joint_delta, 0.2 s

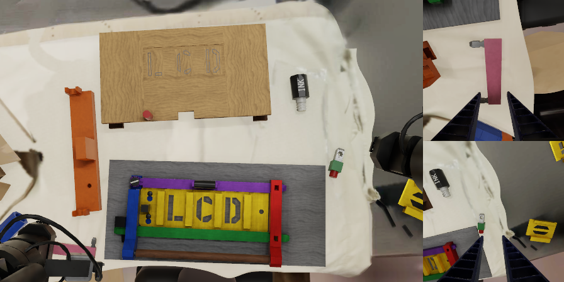R joints -51 -81 52 -120 -72 76 -21, 339 -302 142, 20 -6 -98, -26 -97 0, 32. L joints -48 79 -94 -130 38 55 103, 165 290 -4, 0 -1 -100, -99 12 0, 44. Camera 304 1 749, 10 -3 -100, 0 -100 3

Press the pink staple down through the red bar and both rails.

R500500500500500500500501 L505492499508494496498496
